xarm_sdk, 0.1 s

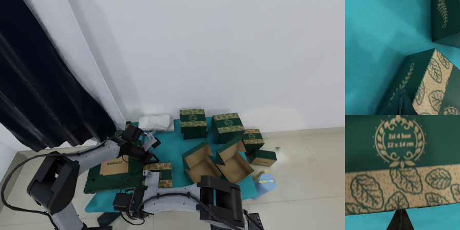R 146 16 62, 46 -11 -88, -10 -99 8, 0. L 287 11 66, -8 -69 -72, -76 -43 49, 0. Camera -46 -63 833, 62 -2 -78, -7 -100 -3
right.set_servo_cartesian([146.4, 16.0, 62.3, 175.1, -28.0, -3.5])
right.set_gripper_position(0)
left.set_servo_cartesian([287.1, 10.9, 65.7, 145.8, -29.0, -41.9])
left.set_gripper_position(0)

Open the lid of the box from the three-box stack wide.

right.set_servo_cartesian([151.3, 26.2, 80.4, 178.4, -30.2, -5.6])
left.set_servo_cartesian([288.2, 11.9, 63.7, 145.6, -28.0, -42.3])
